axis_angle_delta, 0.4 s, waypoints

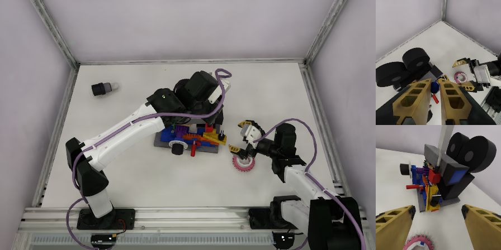R 264 -164 137, 54 78 -31, 84 -47 26, 79. L 299 -75 294, 53 -49 -69, -70 -72 -3, 15. Camera -159 -4 966, 49 2 -87, 0 -100 -2

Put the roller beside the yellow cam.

right position: -1.5 1.9 1.3; rotation: -0.13 -0.91 0.39 26.1; gripper: 8.0
left position: -0.1 0.3 0.3; rotation: 0.05 0.42 0.90 0.4; gripper: 0.0
